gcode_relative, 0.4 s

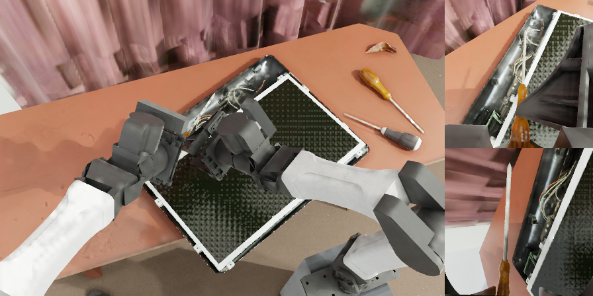R 332 -67 120, 73 38 -57, -44 -38 -81, 56. L 319 -21 129, 48 -49 -72, -72 -70 0, 20. Camera -71 4 973, 41 -15 -90, -35 -94 0

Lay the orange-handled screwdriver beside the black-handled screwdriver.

T1 G91 G1 X4.8 Y2.9 Z-4.2 A0.2 B0.3 C0.3 S61.7
T2 G91 G1 X0.0 Y0.0 Z0.0 A0.0 B0.0 C0.0 S0.0
